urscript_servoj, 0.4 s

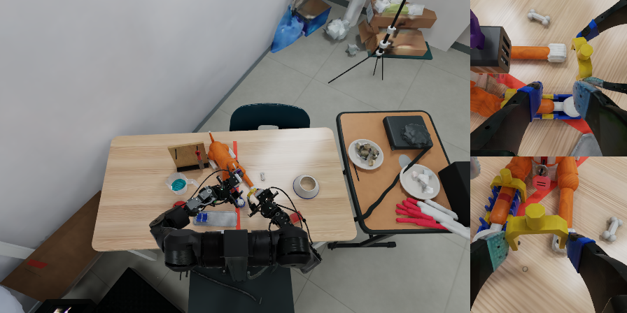R joints -1 23 -30 69 9 12 10, 301 -76 66, 73 52 -44, 61 -79 7, 51. L joints -31 -30 63 83 -38 -12 28, 309 -16 113, 37 -63 -68, -85 -52 2, 27. Camera -122 -6 1276, 46 1 -89, -2 -100 -1
servoj([-0.0261, 0.4049, -0.5174, 1.2059, 0.1551, 0.2155, 0.1680]) # right
rq_move(117) # right
servoj([-0.5348, -0.5311, 1.0942, 1.4462, -0.6684, -0.2038, 0.4803]) # left
rq_move(180) # left

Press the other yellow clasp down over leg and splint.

rq_move(228) # right
servoj([-0.4997, -0.5289, 1.1001, 1.5329, -0.6589, -0.1427, 0.5055]) # left
rq_move(179) # left
